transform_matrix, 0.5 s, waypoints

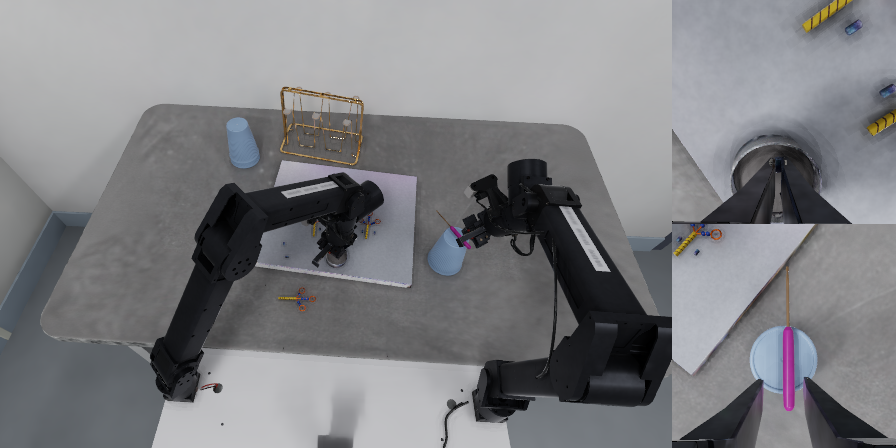R 311 -264 166, 39 25 -89, 54 -84 0, 23. L 314 18 33, 6 9 -99, 83 -56 0, 3. Camera -166 2 853, 57 2 -82, 6 -100 2
right matrix: 0.746 0.542 0.386 0.311 0.479 -0.840 0.254 -0.264 0.462 -0.004 -0.887 0.166; gripper: 0.023
left matrix: 0.557 0.828 0.059 0.314 0.823 -0.561 0.089 0.018 0.107 -0.001 -0.994 0.033; gripper: 0.003

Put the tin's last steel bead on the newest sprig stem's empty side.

right matrix: 0.744 0.548 0.382 0.311 0.485 -0.837 0.254 -0.263 0.459 -0.003 -0.889 0.166; gripper: 0.024
left matrix: 0.559 0.828 0.046 0.314 0.822 -0.560 0.098 0.023 0.107 -0.017 -0.994 0.048; gripper: 0.000
